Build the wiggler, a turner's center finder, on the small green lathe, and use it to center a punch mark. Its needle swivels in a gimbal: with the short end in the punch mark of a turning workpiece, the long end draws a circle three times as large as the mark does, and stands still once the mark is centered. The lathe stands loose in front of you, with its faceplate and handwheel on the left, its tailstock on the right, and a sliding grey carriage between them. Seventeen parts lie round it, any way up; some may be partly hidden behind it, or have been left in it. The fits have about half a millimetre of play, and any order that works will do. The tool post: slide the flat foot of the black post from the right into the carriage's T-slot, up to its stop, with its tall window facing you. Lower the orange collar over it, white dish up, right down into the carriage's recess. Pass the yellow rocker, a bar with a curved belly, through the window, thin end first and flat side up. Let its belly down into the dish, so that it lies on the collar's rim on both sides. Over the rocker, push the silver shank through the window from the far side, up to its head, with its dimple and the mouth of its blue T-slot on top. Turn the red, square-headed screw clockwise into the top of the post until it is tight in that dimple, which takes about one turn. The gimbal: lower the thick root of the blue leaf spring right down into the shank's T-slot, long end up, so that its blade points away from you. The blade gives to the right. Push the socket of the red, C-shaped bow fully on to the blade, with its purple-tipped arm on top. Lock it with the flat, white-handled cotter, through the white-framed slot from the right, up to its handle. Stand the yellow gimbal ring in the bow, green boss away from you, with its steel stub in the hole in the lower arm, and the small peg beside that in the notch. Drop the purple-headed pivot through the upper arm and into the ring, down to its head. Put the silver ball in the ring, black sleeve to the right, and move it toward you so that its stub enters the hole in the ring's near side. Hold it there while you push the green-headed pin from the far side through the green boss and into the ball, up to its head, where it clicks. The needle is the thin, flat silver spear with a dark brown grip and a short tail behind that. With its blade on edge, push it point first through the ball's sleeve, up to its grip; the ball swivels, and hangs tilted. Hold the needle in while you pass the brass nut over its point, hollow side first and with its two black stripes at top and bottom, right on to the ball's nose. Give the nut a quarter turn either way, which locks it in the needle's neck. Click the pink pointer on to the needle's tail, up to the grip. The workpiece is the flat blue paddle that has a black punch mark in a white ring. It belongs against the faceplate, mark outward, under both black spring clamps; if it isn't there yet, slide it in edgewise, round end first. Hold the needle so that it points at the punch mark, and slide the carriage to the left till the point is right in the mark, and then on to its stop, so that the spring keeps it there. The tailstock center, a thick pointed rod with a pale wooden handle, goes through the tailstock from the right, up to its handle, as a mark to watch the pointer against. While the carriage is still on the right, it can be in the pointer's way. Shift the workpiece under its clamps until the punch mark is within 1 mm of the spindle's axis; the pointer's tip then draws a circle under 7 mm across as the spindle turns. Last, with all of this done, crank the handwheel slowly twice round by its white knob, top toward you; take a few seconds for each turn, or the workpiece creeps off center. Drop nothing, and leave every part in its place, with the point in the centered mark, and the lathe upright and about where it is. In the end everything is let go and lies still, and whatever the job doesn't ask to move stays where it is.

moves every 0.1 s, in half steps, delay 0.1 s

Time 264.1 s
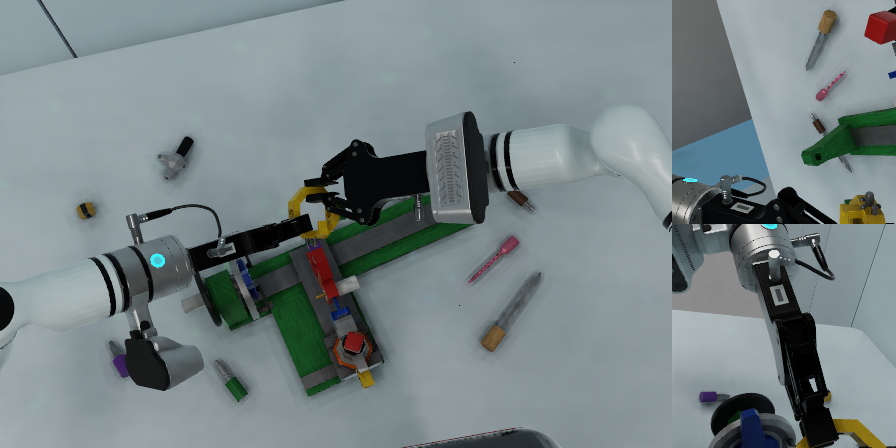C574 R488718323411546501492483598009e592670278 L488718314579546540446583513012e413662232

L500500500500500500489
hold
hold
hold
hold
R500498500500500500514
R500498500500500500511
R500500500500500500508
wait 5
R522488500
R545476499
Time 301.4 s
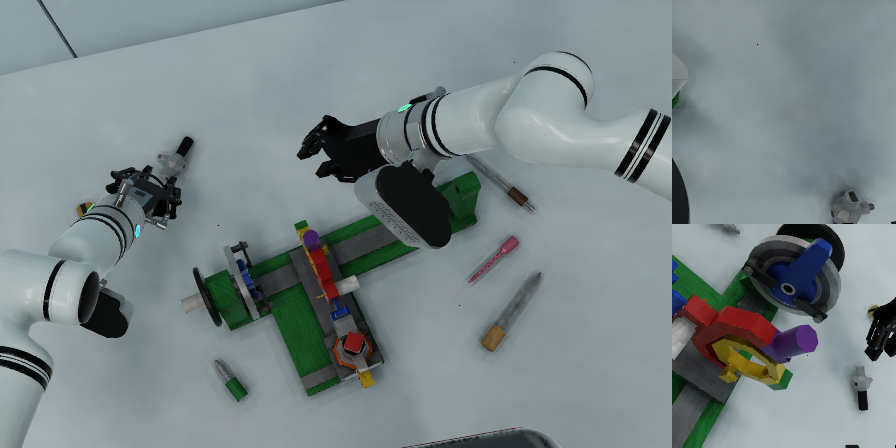C574 R489726334441579514435443549024e585655295 L441754339509580559409482538026e424667241

L500532512
L501534506500502500500
L505516507
L505514507
L504516511
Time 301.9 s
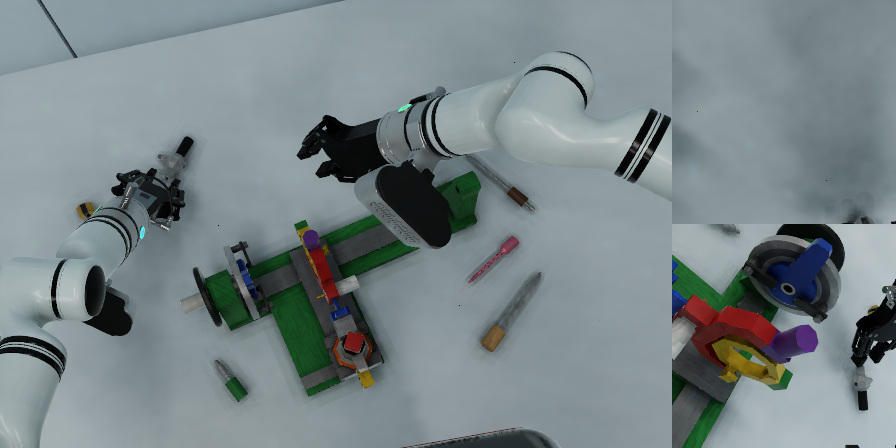C574 R489726334441579514435443549024e585655295 L441760341510580559410482539026e427668245

L505514509
L505508509
L505508509
L505508509
L507508509
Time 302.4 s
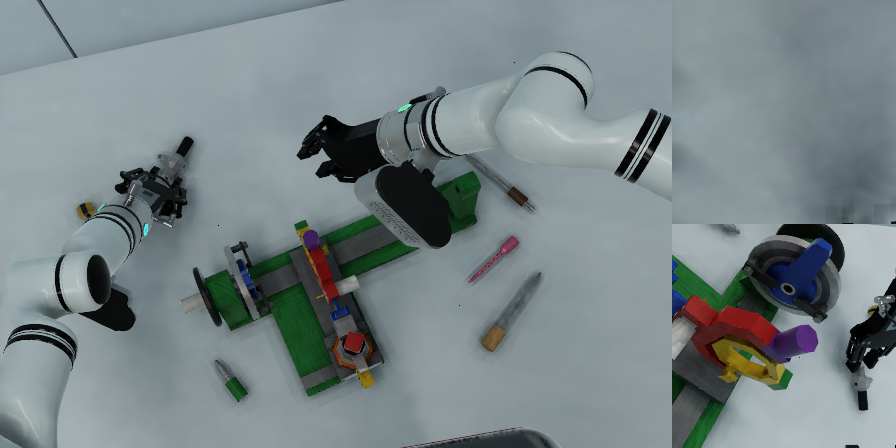C574 R489726334441579514435443549024e585655295 L441764343510580559410482540026e432668248

L505508509
L505504507
L503500505
hold
L500500502500500500474
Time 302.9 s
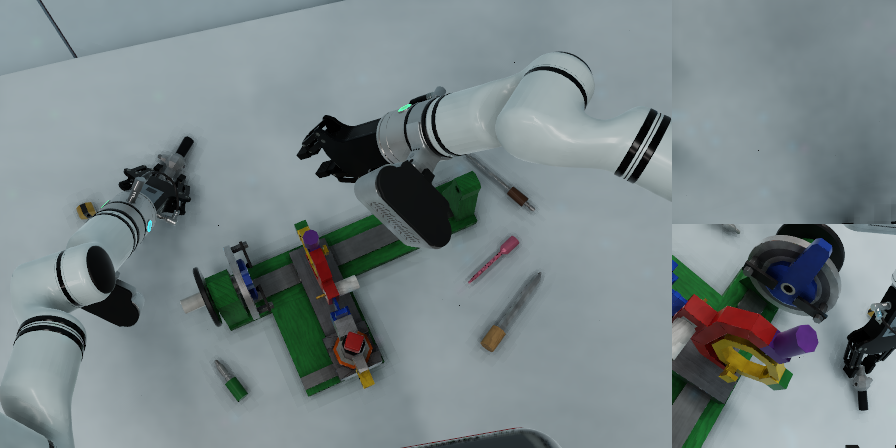C574 R489726334441579514435443549024e585655295 L441765344510580559410482539026e434668250

L502500502500500500474
L502498500500500500486
L500500500500500500488
L496500499502502502488
L496500501500500500488
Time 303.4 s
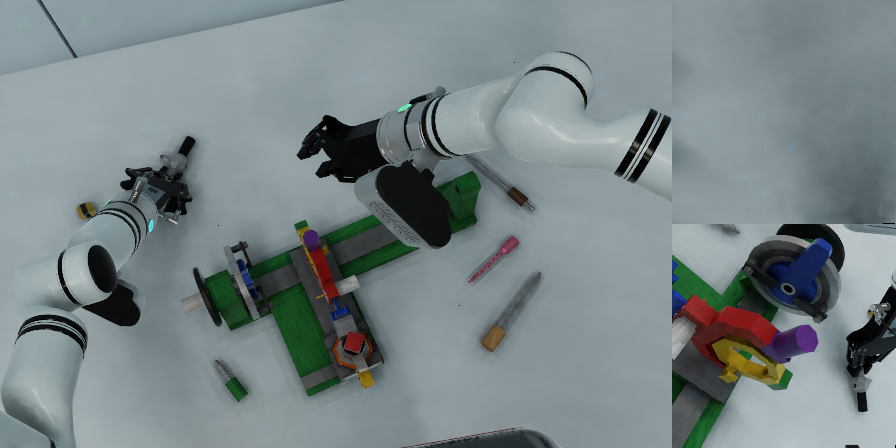C574 R489726334441579514435443549024e585655295 L442765344510580560410482540013e434668250

hold
hold
hold
hold
hold
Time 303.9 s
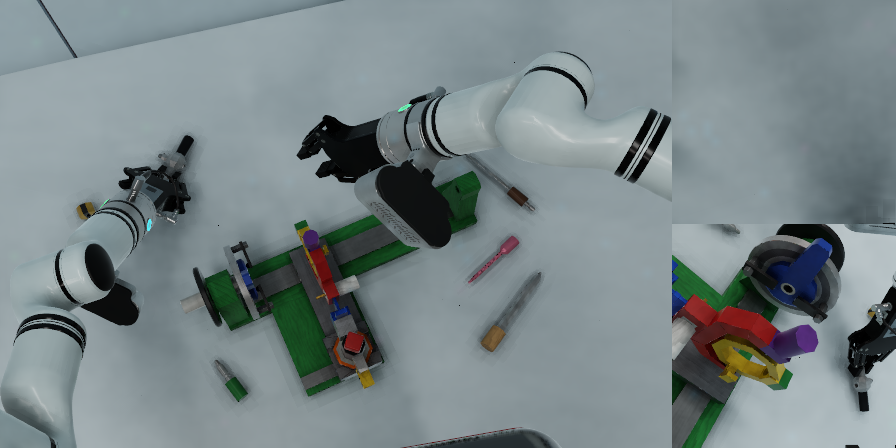C574 R489726334441579514435443549024e585655295 L441765344510580559410482540013e434668250

hold
R508498487487508504500 L503472494502502500490
R519498473472514508500 L504442490
R525500470468516507500 L497436479512516512490
R529500472468516507500 L500442472520524515490
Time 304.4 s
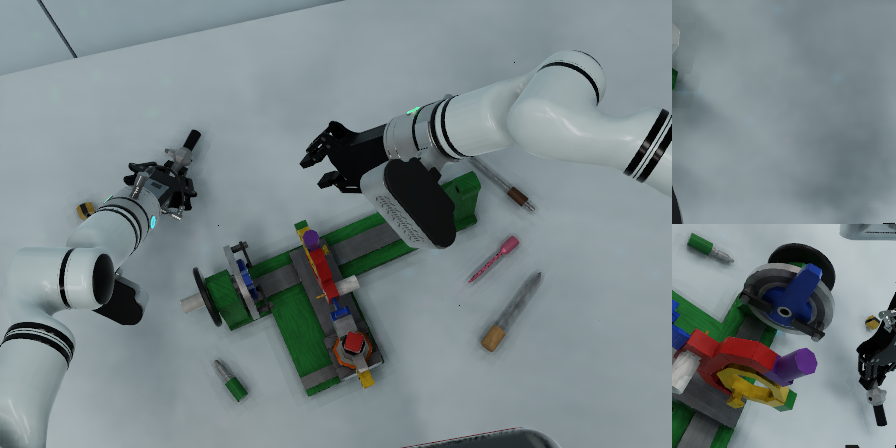C574 R491725330438578507440447560024e587656294 L445757343512578561411482541013e428667246

R519500483481510505500 L502472474513516510490
R521502483481512503500 L504470476515514508490
R523498473473516506500 L521454473521522509490
R525498470468516509500 L521450469522526512490
R527500470468516509500 L520452467522526514490
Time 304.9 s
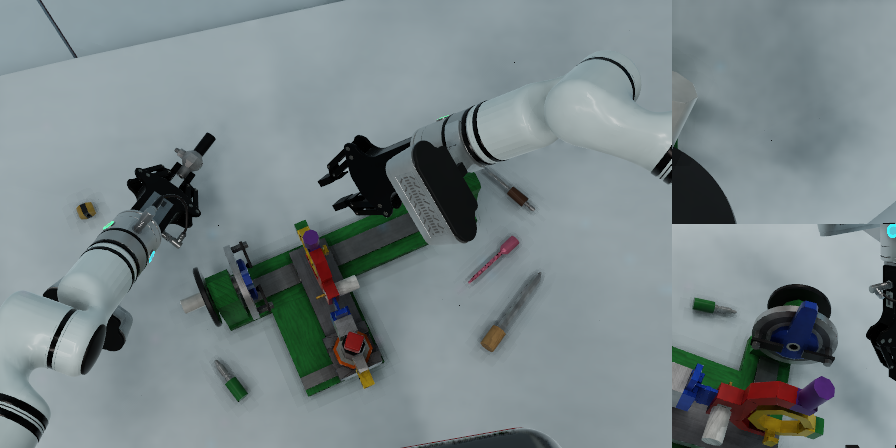C574 R496724323433574496453462580024e592658290 L451743336520567572425463555013e418668230

R527500468468518507500 L523450467524526512490
R527498468468518507500 L521450467522526512490
R525498468468516509500 L521452469522526512490
R527500470466516509500 L523452471524528512490
R525500468467516507500 L523460467522528512490
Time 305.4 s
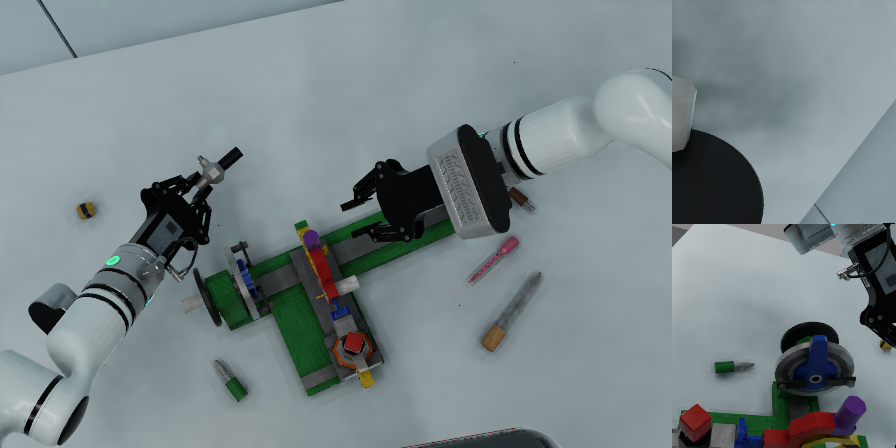C574 R502723315426566486468484593024e597661285 L459730329533552578445444561013e411664220

R523498467468518507500 L523460469524526512490
R523498467468516509500 L525464472524526512490
R526498466468516509500 L527470470522528512490
R523498467466518509500 L527474470524528512490
R522498465466516509500 L527474472524528512490
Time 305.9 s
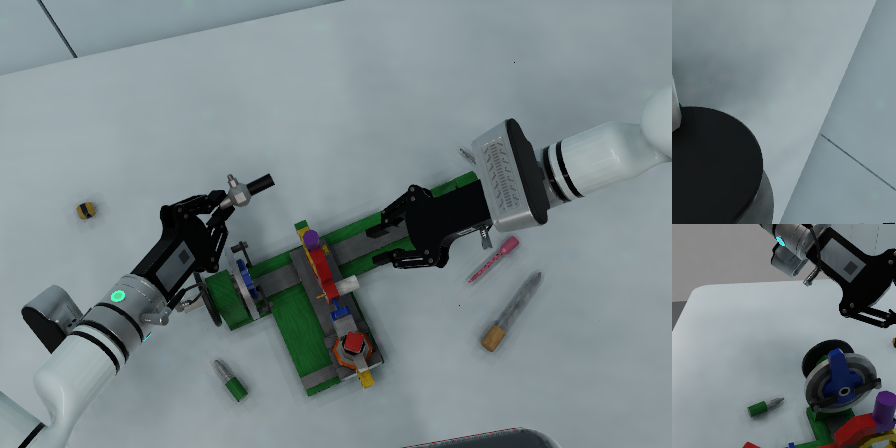C574 R507723307420556480482508598024e602664279 L466722321547541578464427559013e406658217

R521498467468516509500 L529478470524528512490
R521498467468516509500 L529480472524528512490
R523498467466518509500 L531484471524528512490
R523498467466518509500 L531484473524528512490
R524498465468516509500 L531488471524528512490
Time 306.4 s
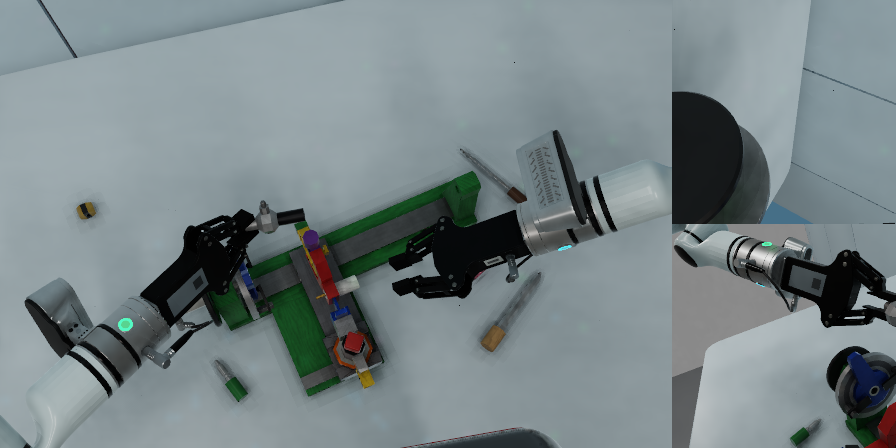C574 R513722298412542478495538592024e606667270 L475717313564529571489412546013e405655219

R521498467468516509500 L531490471524528512490
R521496467466518509500 L533494471522528512490
R521496467466518509500 L537494471523528510490
R523498467468516509500 L537496471525530510490
R523498467468516509500 L537498470525530510490
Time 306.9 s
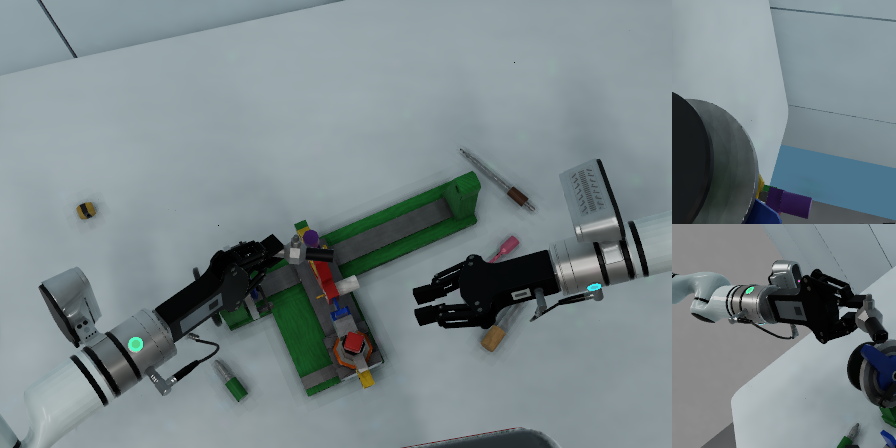C574 R518721290406530481503561579024e608670261 L482715306577523560507404528013e406656223

R521496467466518509500 L535498469525528510490
R522496465466518509500 L536500467523528510490
R514500478481510505500 L533502471521526509490
R506502491495502503500 L530502476519522509490
L525502482515518506490
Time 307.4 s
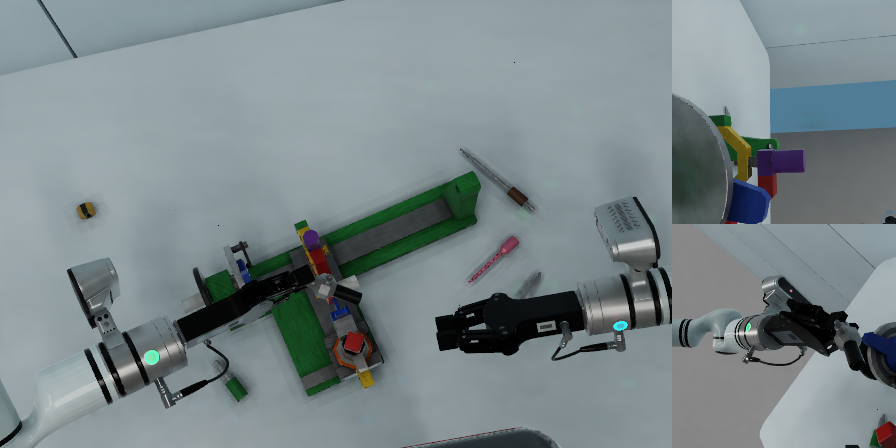C574 R523720284403521487508577563024e610671252 L490716298587520544520402504013e408657228

L514502490508510503490
L511502492506508503490
L512502488508510503490
L512500488508510503490
L512500490508510503490
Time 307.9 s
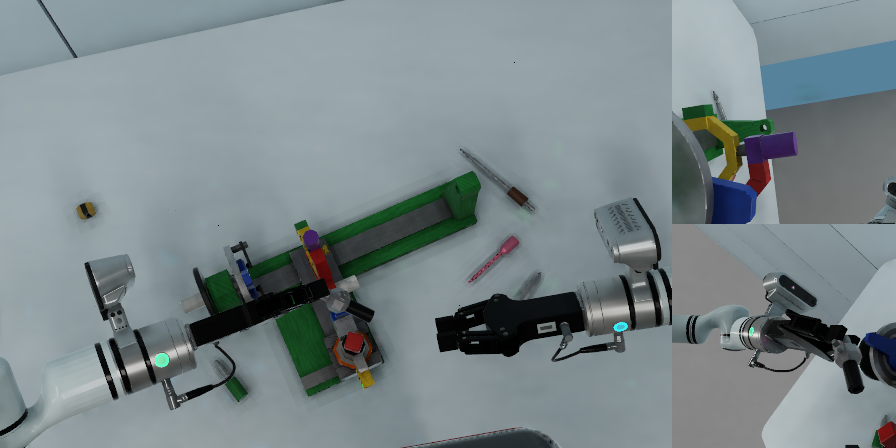C574 R522720284403520487507577563024e609671253 L494716295591520537524403493013e409658232

L511502492508510503490
L511502492506508503490
L509500491506506501490
L505500495
L504500499
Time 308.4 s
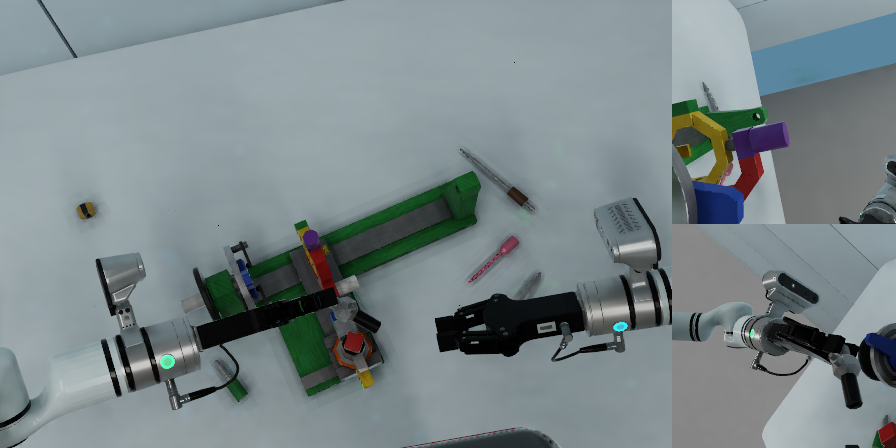C574 R522720284403520487507577563024e609671253 L496716293592520532525404487013e410658233

hold
hold
R472498508498500500500
R449496514
R460496508500498502500
R467498505
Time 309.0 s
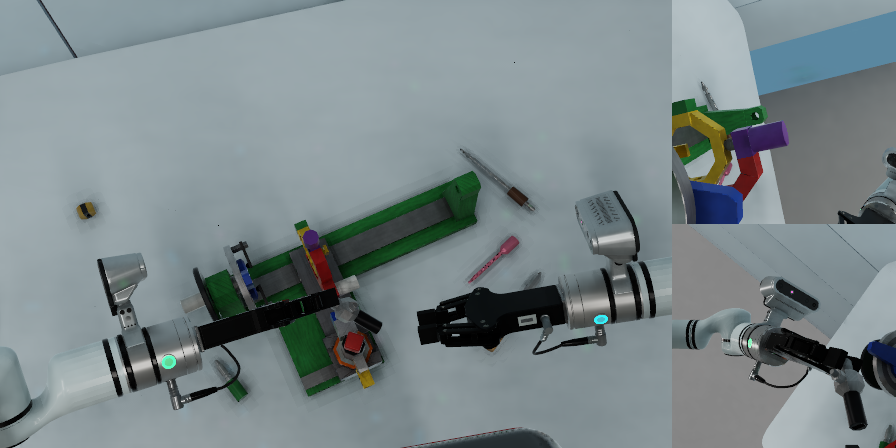C574 R516719286403519487507578562024e607672254 L496716293593520532525404487013e410658233

R465500506498498502500
R463498506
R477500504
R482502499
R482504499
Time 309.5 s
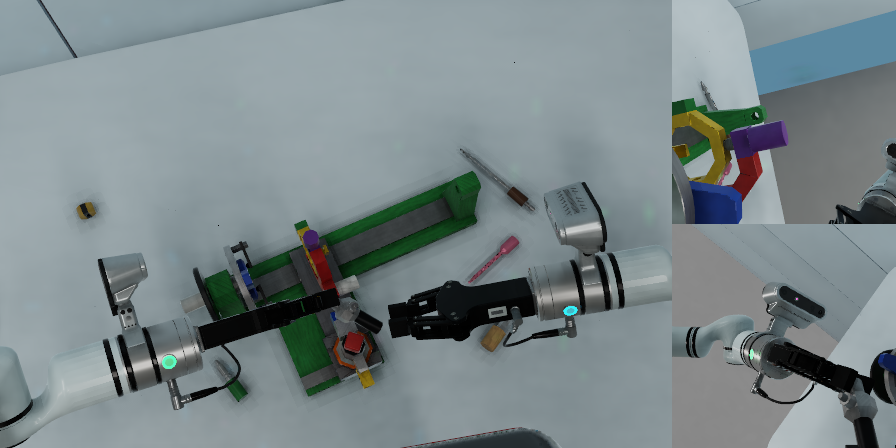C574 R509719287403518486505579562024e604674257 L496716293593520532525404487013e410658233

R480504497
R484504499
R486504498
R486504498
R485504495
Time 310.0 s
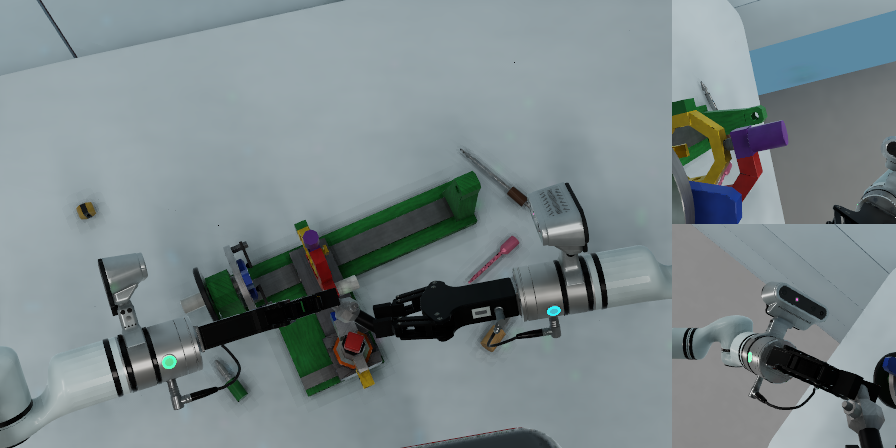C574 R506720287403518486505579562024e602675257 L496716293593520532525404487013e410658233

R486504496
R494504497
hold
R500502498498500500476
R500502498498500500476
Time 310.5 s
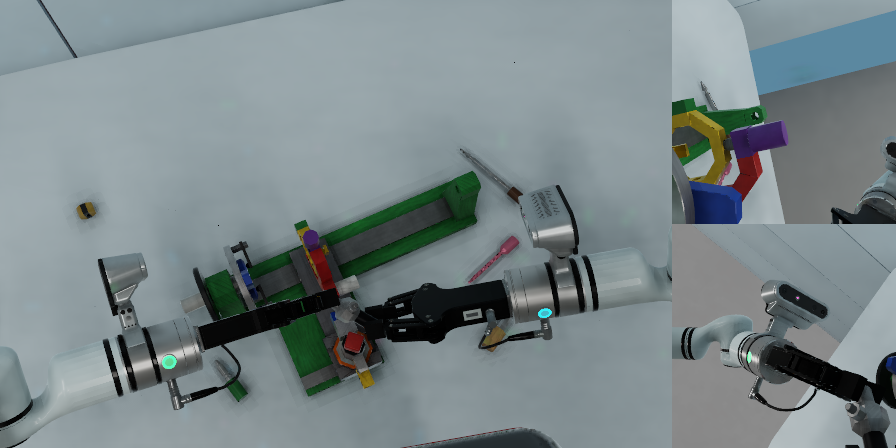C574 R504720287403518486505579562013e601675257 L496716293593520532525404487013e410658233

R498502498498500500488
R498502498498500500488
R500500498500500500488
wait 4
R524500516 L500500500500500500514
R549502534 L500500500500500500511
R549504538 L496504501500500502507
R547502536 L496502501
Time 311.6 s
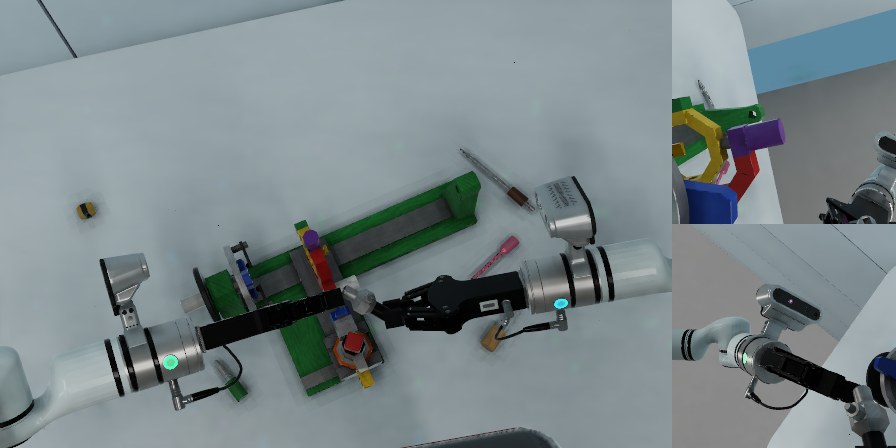C574 R510721291403518486505579561013e601674261 L497716293593519532525404486023e410658233

R554500539
R547502538
R545498536 L477496490
R554498541 L456492483
R544498540 L458496487
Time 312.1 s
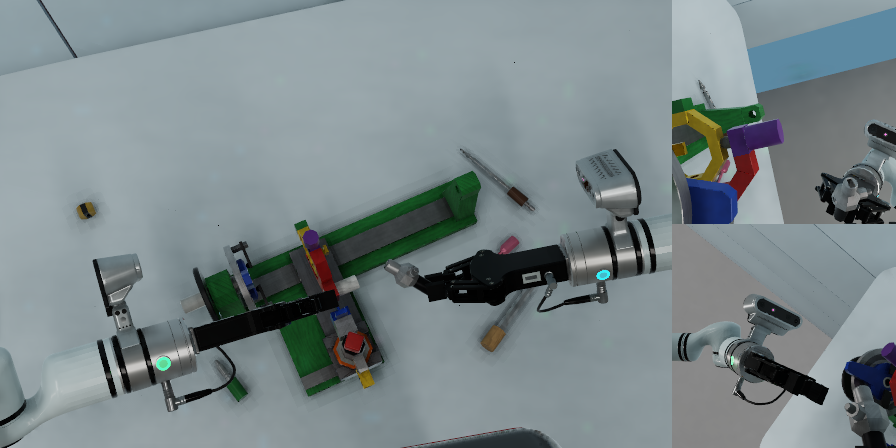C574 R523721298403518485505579561013e600671270 L492715292593520531525404486023e408656232

R517496521 L454490483493498507500
R503496509 L444482473488496512500
R501496504 L454490485494496511500
R499496504 L462492482487496516500
R501498506 L462484470478494523500
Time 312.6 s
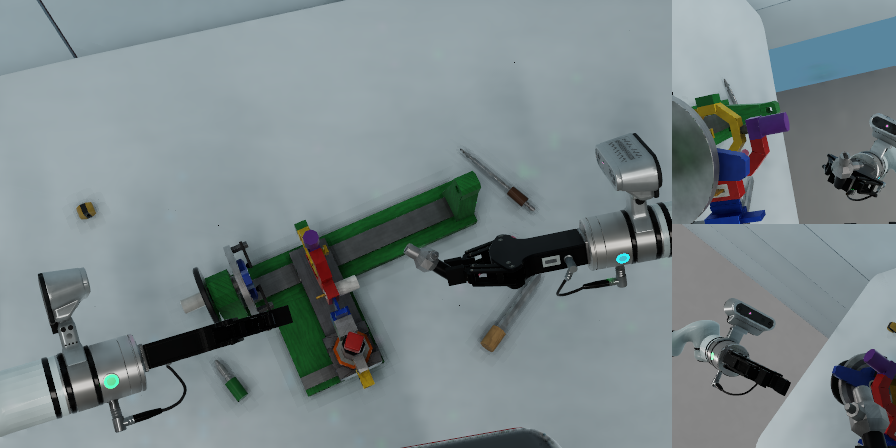C574 R525721300403518485505579561013e597669275 L483712286590530531533406496023e401643227

R503500507 L447480467477492531500
R501498504 L444480469477492533500
L446482469477494533500e491390482
L448484471477494531500e500398486
L454492472479494531500
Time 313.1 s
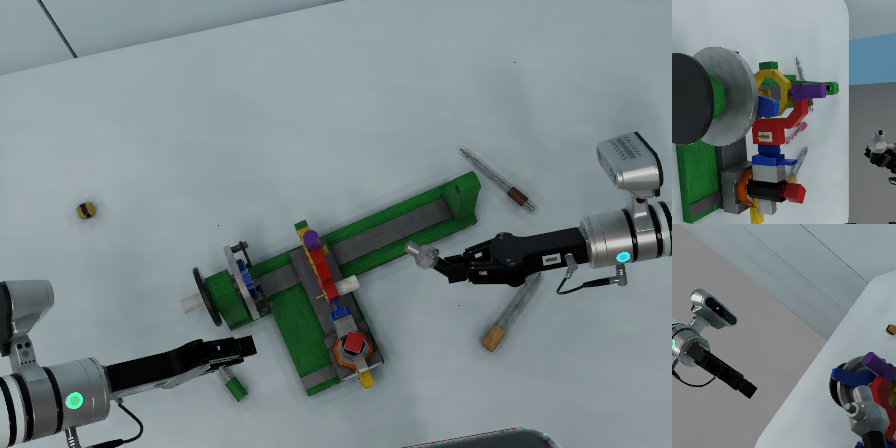C574 R525721301403518485505579561013e597669275 L473708278578556527553417519023e397619224

L459498475479494531500
L466506482479496531500
L474514488479496531500
L485526494481498529500e525468549
L492536499481500529500e518494550
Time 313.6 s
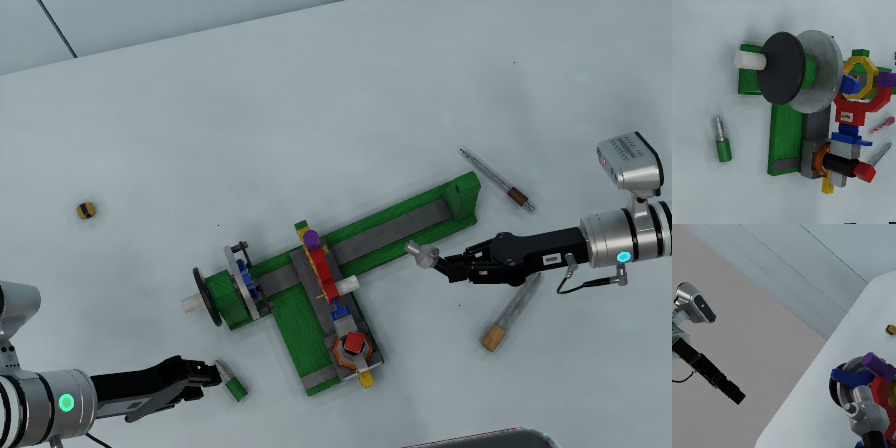C574 R525721301403518486505579561013e598669275 L463712271556582514571444543023e402601232

L502554500479502527500
L512564502479504527500
L512542502489506517500
L514542500492508515500
L508562501480496521500e530552568
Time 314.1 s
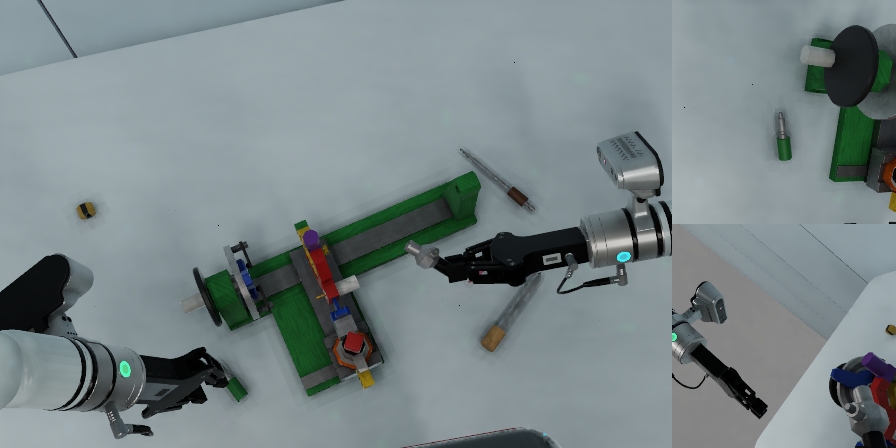C574 R525721301403518486505579561013e598669275 L463723271539592502578466553023e407605246

L516550501486504514500
L518548499486502514500
L510554500483498518500
L516550501485502516500
L511528496491502509500
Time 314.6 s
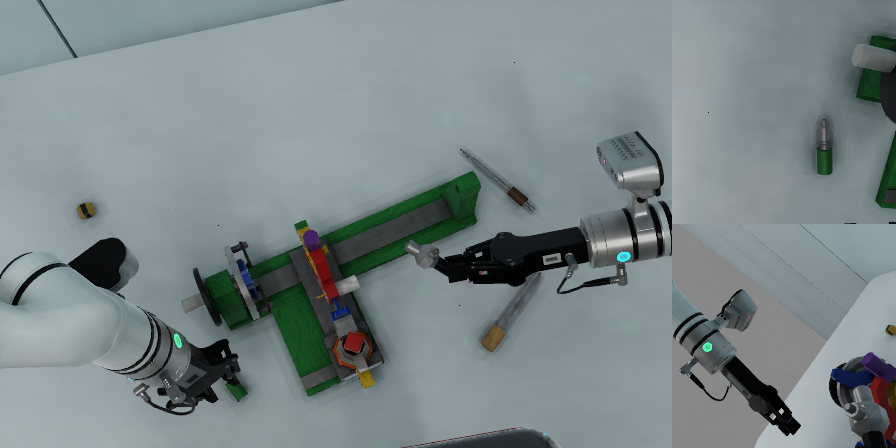C574 R525721301403518486505579561013e598669275 L465738272523597488579489560023e416617260

L511522496493502507500e512540512
L506526501492498509500e513546510
L507528495491500507500
L505522495493500507500
L509516497495500505500
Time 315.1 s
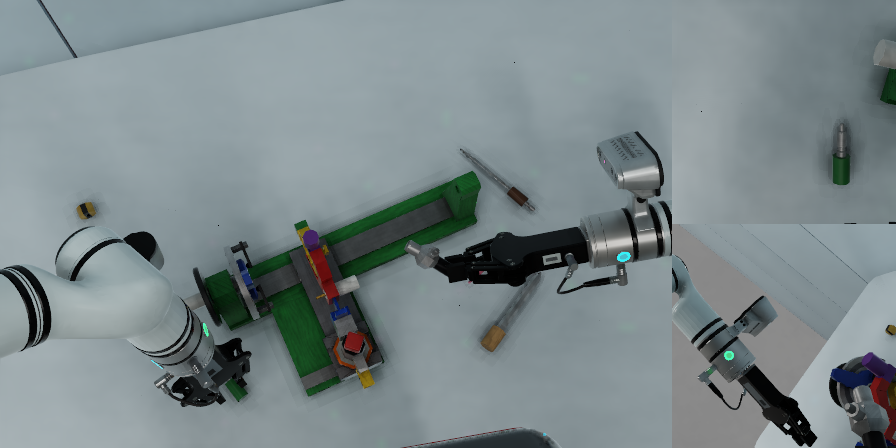C574 R525721301403518486505579561013e598669275 L466744272516597482579498561023e421626265

L506514499495500503500e504538499
L504514499495500503500e499542494
L499516492495500505500
L503514494495500503500
L504510501495500503500e505530497
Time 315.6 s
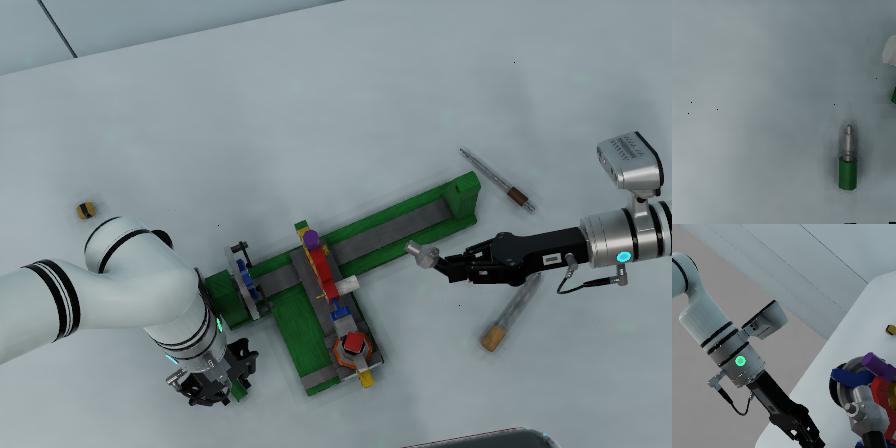C574 R525721301403518486505579561013e598669275 L467747272513597479579503561023e423633265

L504504499e499526494
L503504492
L501502496
hold
hold
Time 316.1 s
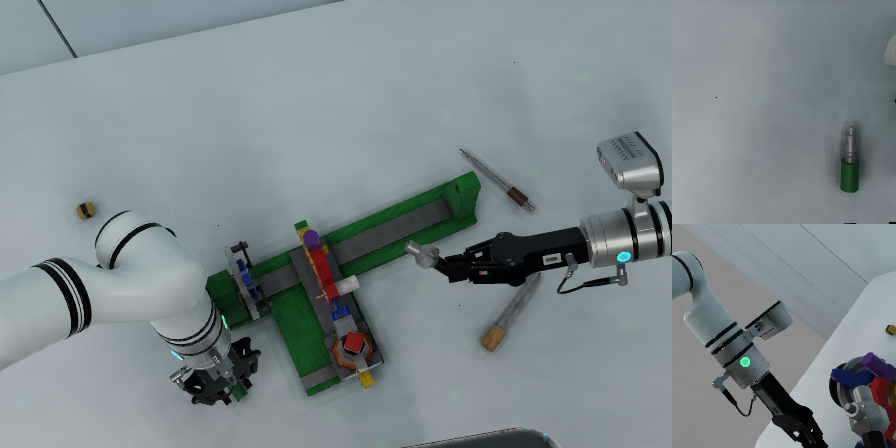C574 R525721301403518486505579561013e598669275 L467748272512597477579505561023e424636265

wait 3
L495526503
L492550509
L496536501
L500530500e501540484
L495536505e503546482
L495538495
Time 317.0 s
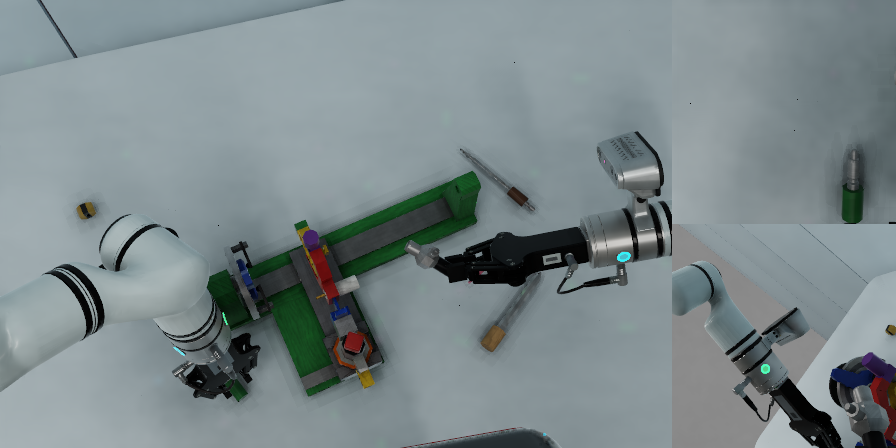C574 R525721301403518486505579561013e598669275 L465758274512597478579505561023e426644263

L501520496
L502516500
L500520500
L501520496e502524488
L501514496e500522488
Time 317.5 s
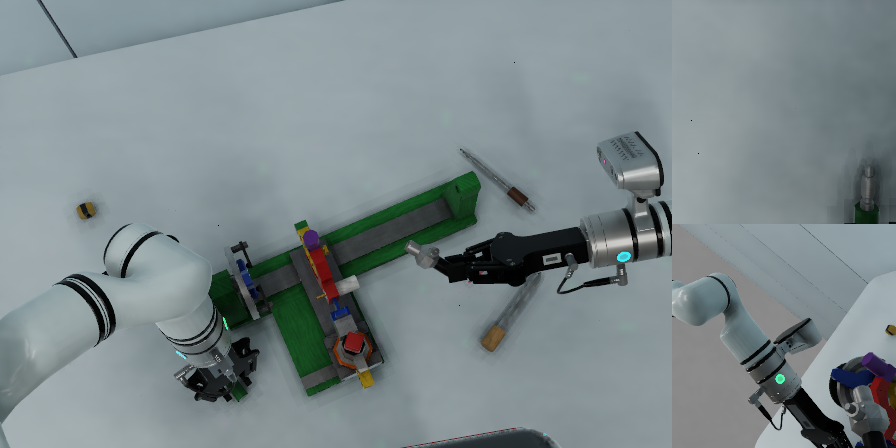C574 R525721301403518486505579561013e598669275 L466763274512597477579505561023e428650262

L501512494
L501512496
L502512498
L501512496
L501510496
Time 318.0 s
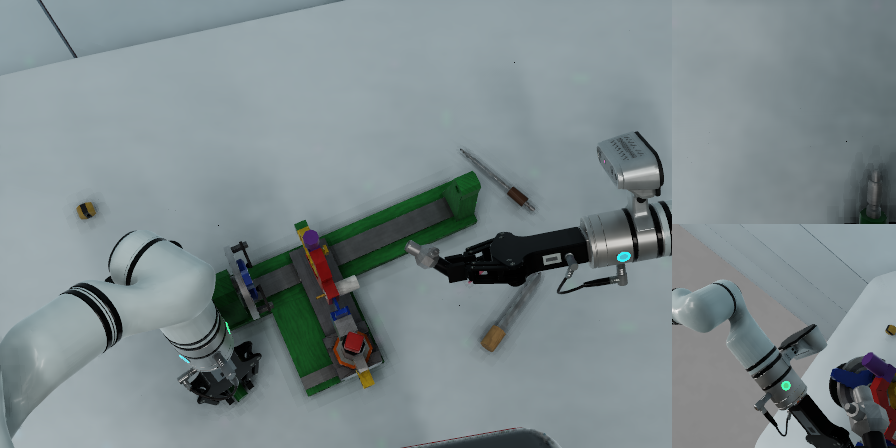C574 R525721301403518486505579561013e598669275 L466766273512597477579505561023e428653261

L500504498
hold
L500500502500500500477
L498500502500500500477
L500500500500500500486
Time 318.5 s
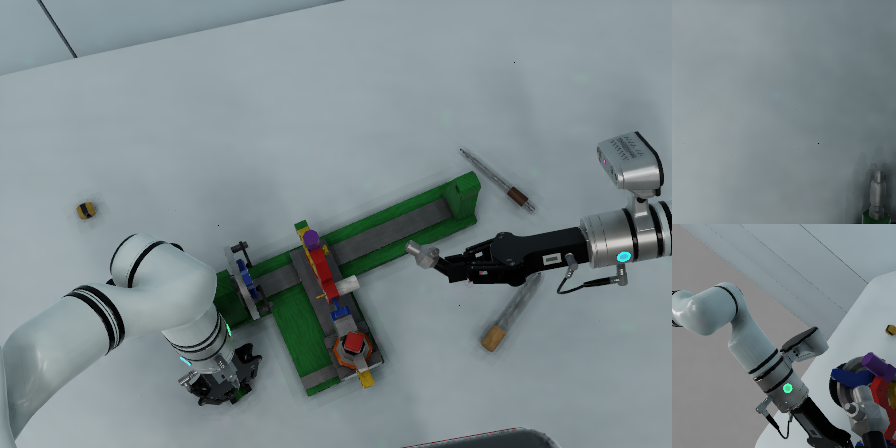C574 R525721301403518486505579561013e598669275 L466766273512597477579505561015e429653260

L500500500500500500486
L500500500500500500486
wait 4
R493508505515496496490 L502474502
R488514512529492495490 L503446505502500498490
R488516514531492495490 L518438513506500491490
R488516512527494494490 L532444515506498487490
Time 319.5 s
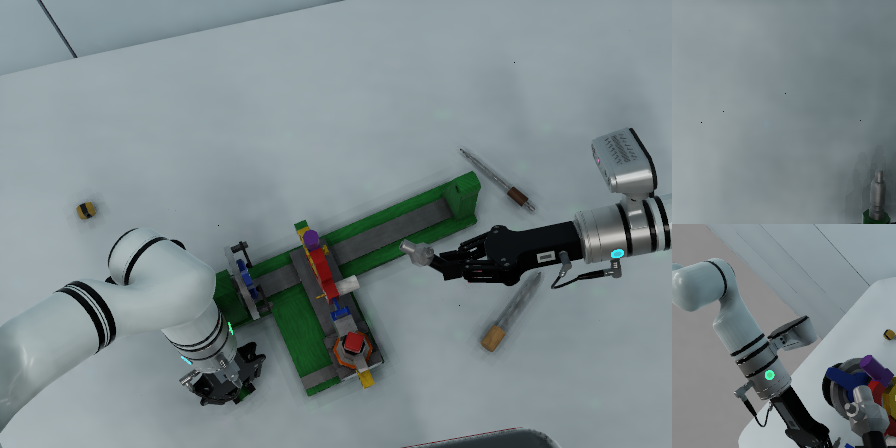C574 R524723303404522485504568573013e598669275 L469758273515596478580501561015e425649261

R490512511523496496490 L538452514506496487490
R492512509523496496490 L542456515506498485490
R492514509523494496490 L546454515509498483490
R490512511523494496490 L550454516509496481490
R490512513523496496490 L547454522507496481490
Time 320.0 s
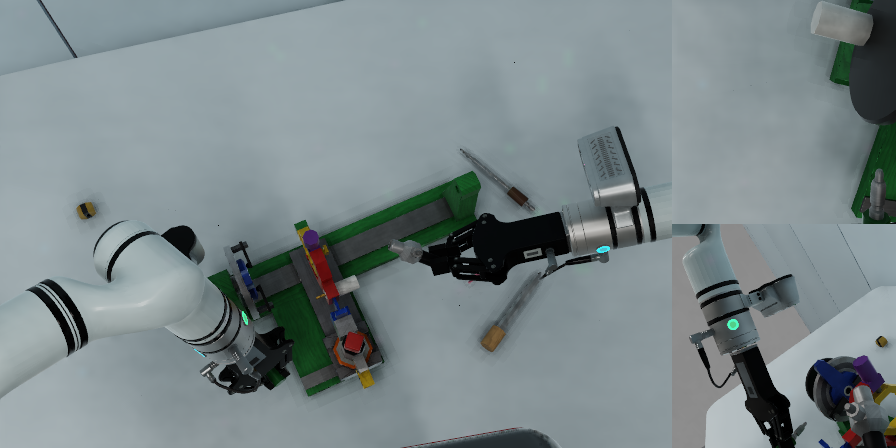C574 R521726305405529486503551586013e599669274 L482746277530594485577485562015e421644260

R490512511525496496490 L545454525507496483490
R492514511525496496490 L546454528507498483490
R490512511525494496490 L543456535507498483490
R490512511523494496490 L540458543507496483490
R488512510523494496490 L537460546507496483490e503486509
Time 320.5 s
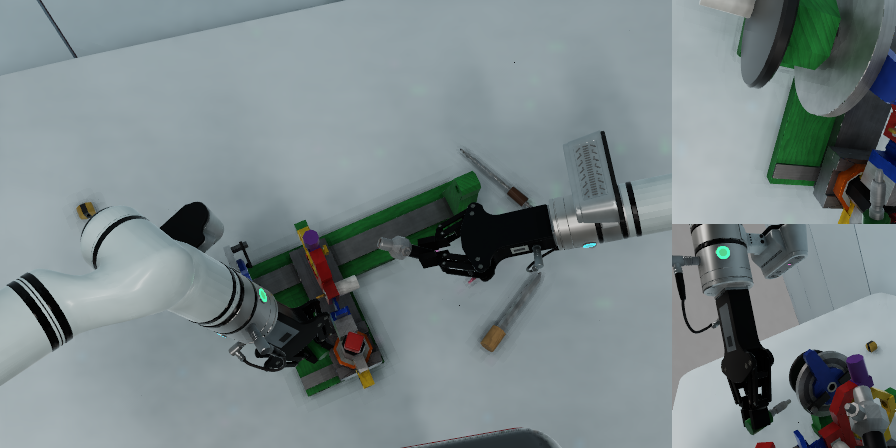C574 R519728308407535488500532595013e600669273 L493735283544589490573471562015e419642259

R488512510523496496490 L535460550506498485490e508486511
R488512510525496498490 L530460555506498487490
R489512508525494498490 L532462556506498485490
R487512508523496496490 L535466550505498485490
R486510510523496496490 L534466552504498486490
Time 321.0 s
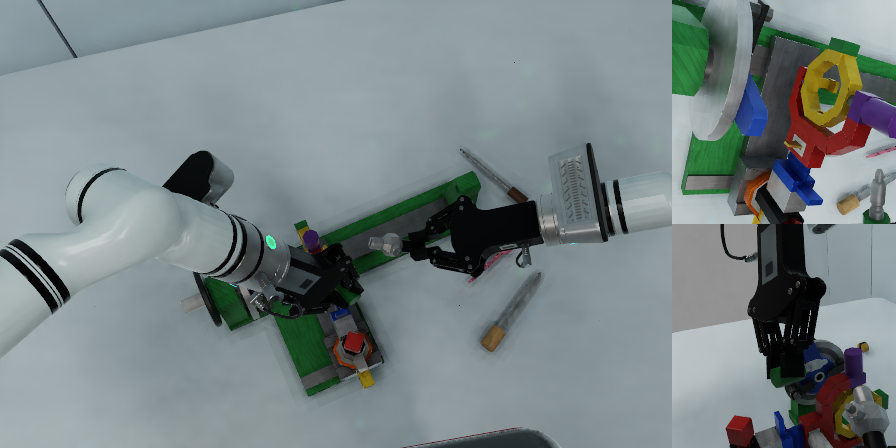C574 R516731311409541493496508600013e600670272 L502724299557582497566456561015e422641262

R489512508523494498490 L534464552504498486490
R489514508523494498490 L534462552505498485490
R486512510523496496490 L534464552505498485490
R486510510525496496490 L534464552504498486490
R484514512529494497490 L522478528503500492490
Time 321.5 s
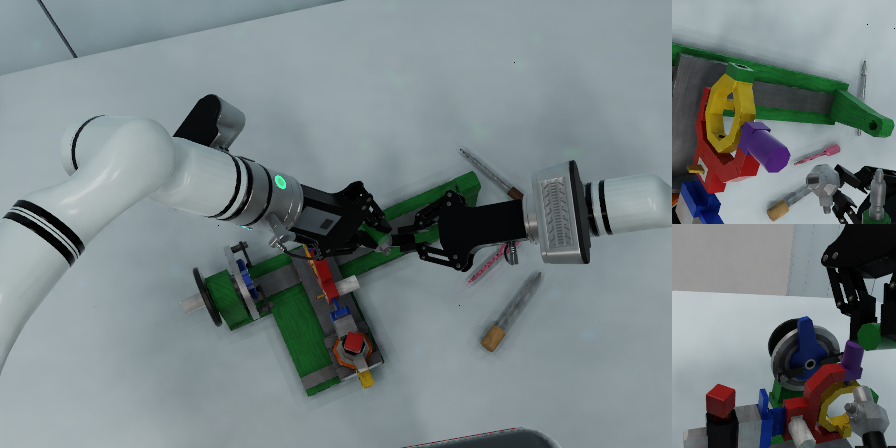C574 R514734313411545498490486599013e599672270 L510715313567574502559445560015e427642265

R482518513533492495490 L509494506
R481516515535492496490
R482514513535492496490
R482516513533494495490
R481516515533494495490
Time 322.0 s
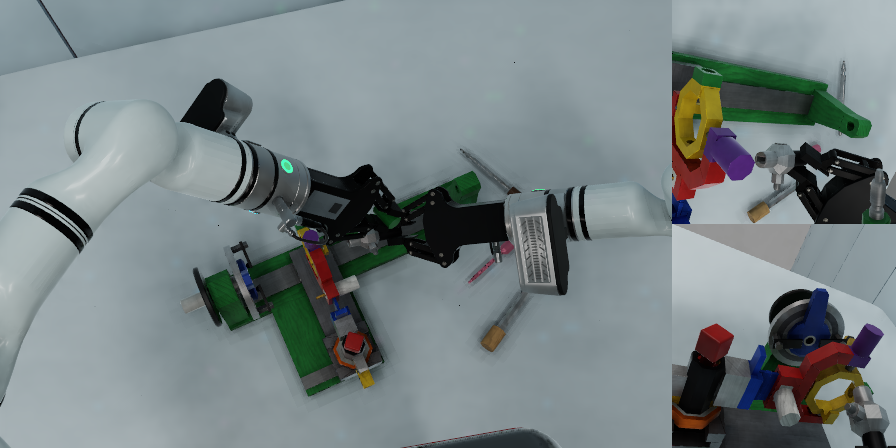C574 R511738317413549505482459590013e598674267 L511714314568573502558444559015e429642266

R481516515535492496490
R479516515535492496490
R480516513533494495490
R478516513533494495490
R475510504520496499490
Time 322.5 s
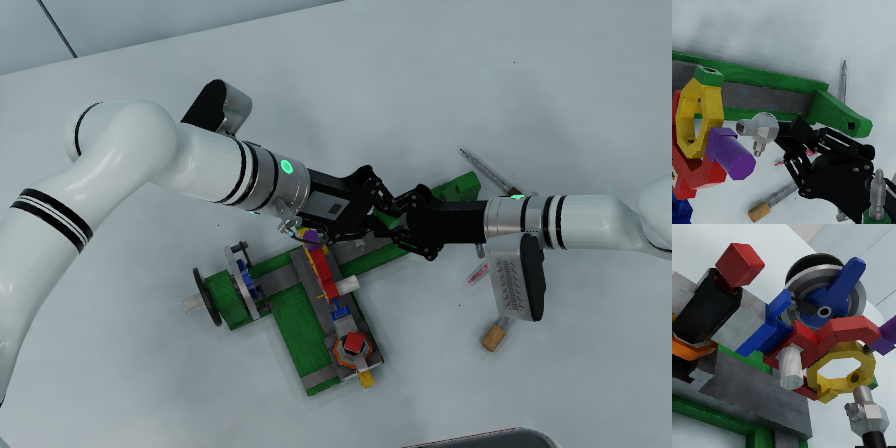C574 R507743321415550515473434570013e594677264 L511714314568573502558444559015e429643266

R474504496508500501490
R479502495
R483502495502500500490
R485502495
R485500495
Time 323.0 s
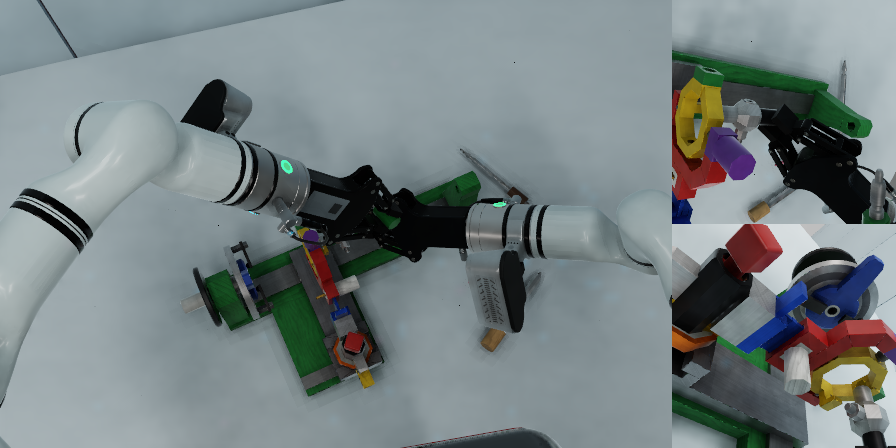C574 R502744321415549518473429565013e592679262 L511714314568573502558444559015e429643266

R485500494e503498505
R485500494e503498505
R492498501
R495498503
hold
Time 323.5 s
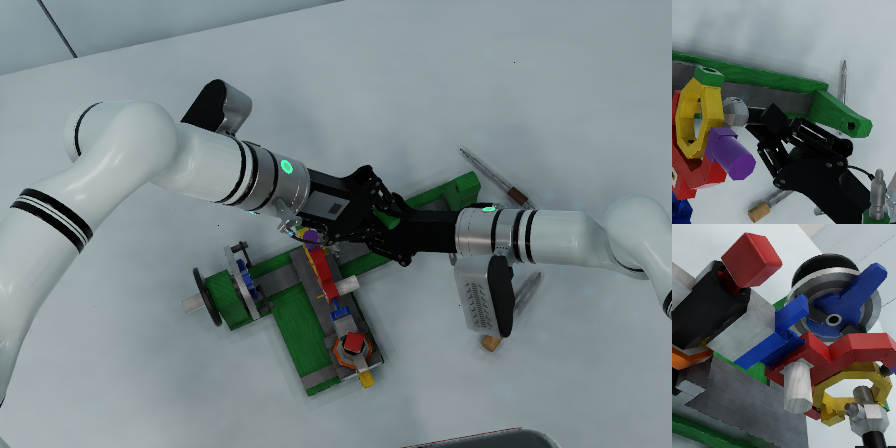C574 R500744319414549518473429565013e592679262 L511714314568573502558444559015e429643266

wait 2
R494502497
R490502496
R489500494
R489500494502500500490
R489502494
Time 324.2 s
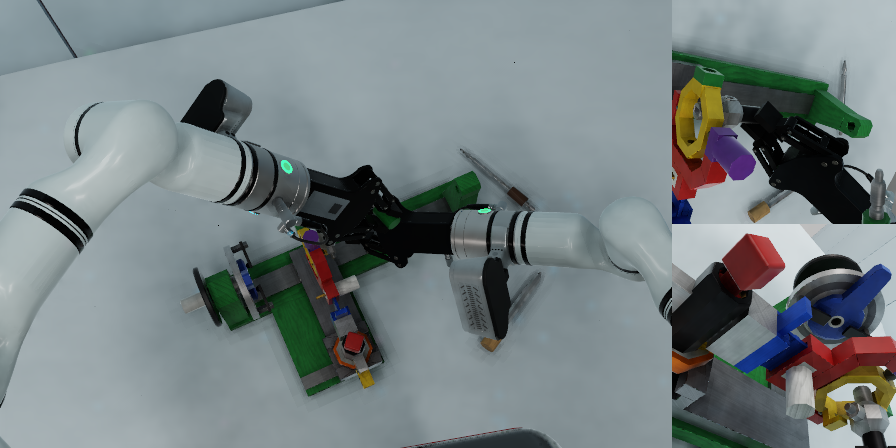C574 R498744319415549518472428564013e591679262 L511714314568573502558444559015e429643266

R489504494500502500490
R493502495
R496500497
hold
hold
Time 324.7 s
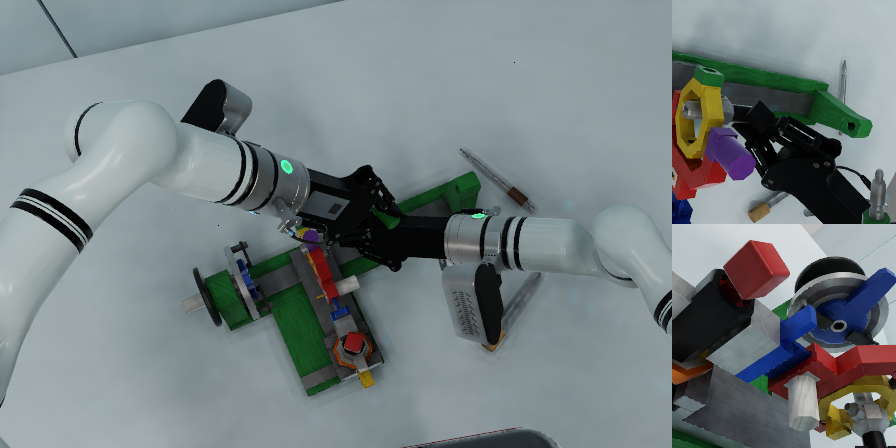C574 R497744318415549519473428564013e591679261 L511714314568573502558444559015e429643266

R496500497
R494500497
R492500497
R494500497
R494500497
R494500497502500498490
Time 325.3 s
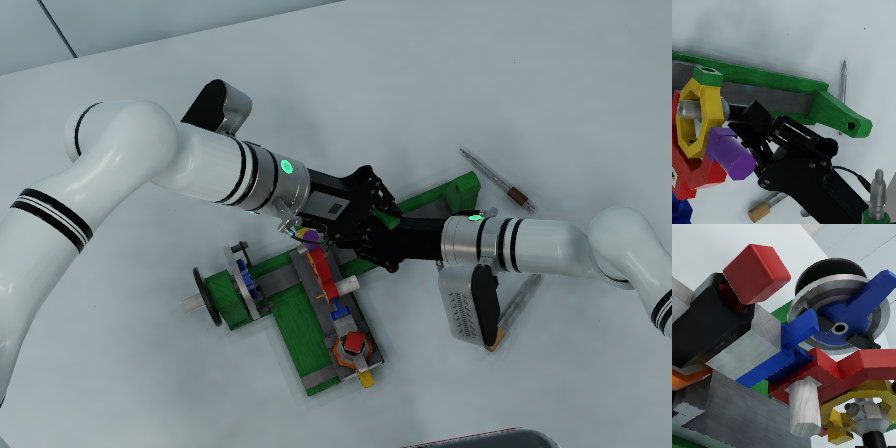C574 R496744318415549519473428564013e591680260 L511714314568573502558444559015e429643266

R493500495
R494500497
R494500497e505496507
R494500497e505496509
R498500502
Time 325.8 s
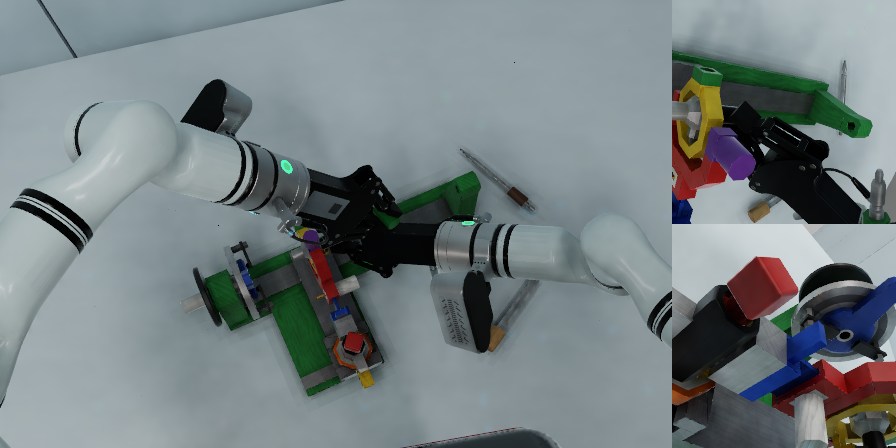C574 R494745316415549519472428564013e591680260 L511714314568573502558444559015e429643266

R497500504
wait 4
R500500498
hold
R501500496
R503500496
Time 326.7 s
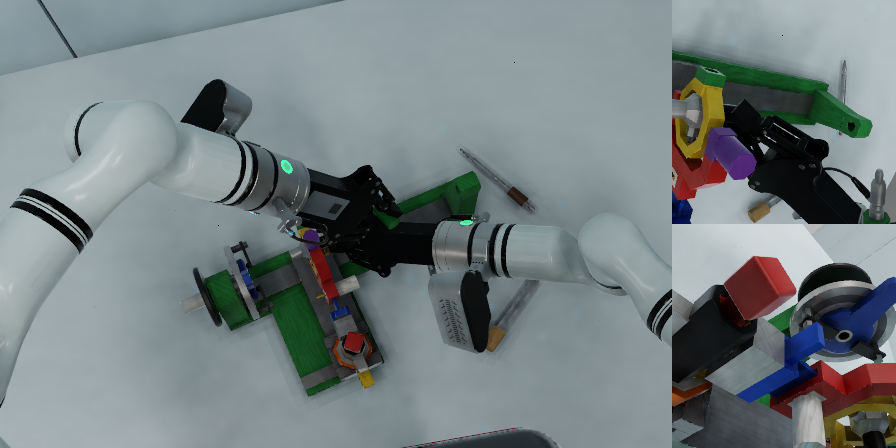C574 R494745316415549519472428564013e591679261 L511714314568573502558444559015e429643266

R503500496
R503502494
R503502492
R505502493
R505500497
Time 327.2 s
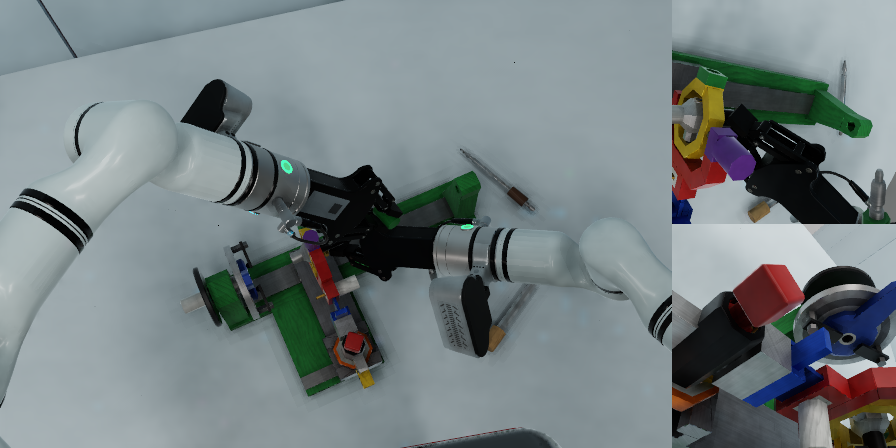C574 R494745315415549519473428564013e592679260 L511714314568573502558444559015e429643266

R505500497
R503500496
R504500499e509496506
Re509494506
R504500501
